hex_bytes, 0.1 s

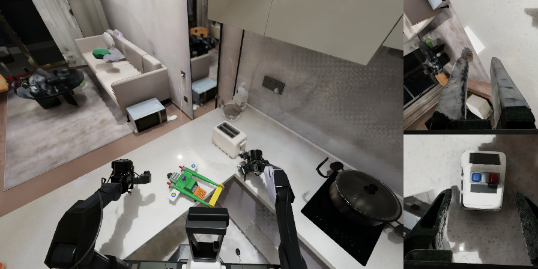R 270 939 600, -18 86 48, 93 -1 37, 62. L -348 727 442, -19 69 70, -4 71 -70, 22. Camera 966, 0 72 70, 100 0 0

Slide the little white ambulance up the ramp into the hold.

8008008008008008006C4800800800800800800C5A
